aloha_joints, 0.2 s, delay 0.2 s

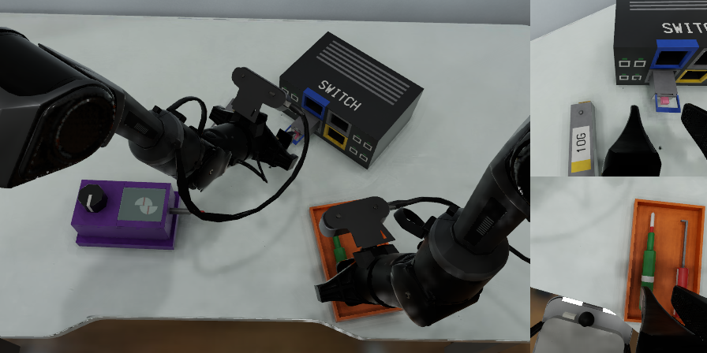R joints 48 121 -24 24 -25 8, 203 -129 65, 35 13 -93, 27 -96 -3, 27. L joints -36 145 -73 0 -30 3, 433 -24 68, 60 -48 -64, -62 -78 0, 48. Camera 1 0 707, 48 -1 -88, 0 -100 1
[-0.633, 2.528, -1.272, -0.003, -0.529, 0.048, 0.48, 0.839, 2.107, -0.420, 0.413, -0.432, 0.144, 0.27]

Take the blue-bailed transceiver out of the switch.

[-0.671, 2.558, -1.348, -0.030, -0.480, 0.065, 0.49, 0.839, 2.107, -0.420, 0.413, -0.432, 0.144, 0.28]
